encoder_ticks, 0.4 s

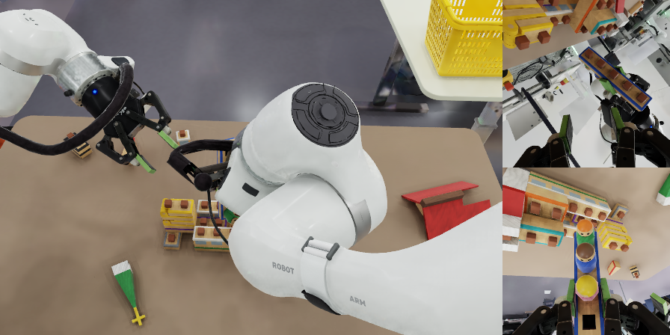R joints 3 -9 42 -134 8 158 -163, 435 27 209, 39 34 -85, -44 88 15, 32. L joints -2 20 -2 -99 -54 73 -19, 465 146 232, -60 -73 -33, 58 -68 45, 51. Camera 12 -32 778, 62 3 -78, 4 -100 0
2082,1941,2524,528,2133,3850,194,32,2022,2275,2024,922,1436,2881,1837,51

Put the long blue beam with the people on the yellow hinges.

2111,1977,2541,532,1837,3869,340,0,2014,2278,2027,920,1444,2849,1706,50
